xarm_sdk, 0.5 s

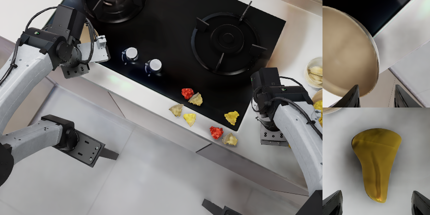R 301 -238 81, 13 -47 -87, -96 -29 1, 71. L 221 376 102, 22 23 -95, -68 -66 -32, 37. Camera 44 10 813, 22 11 -97, 44 -90 0
right.set_servo_cartesian([300.8, -238.0, 81.3, 179.3, -29.4, -72.7])
right.set_gripper_position(618)
left.set_servo_cartesian([220.7, 376.0, 101.5, -161.3, 0.3, -45.4])
left.set_gripper_position(322)

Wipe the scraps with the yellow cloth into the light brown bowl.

right.set_servo_cartesian([301.6, -239.6, 48.6, 179.3, -29.2, -72.7])
right.set_gripper_position(612)
left.set_servo_cartesian([227.6, 381.5, 76.3, -161.3, 0.2, -45.6])
left.set_gripper_position(330)
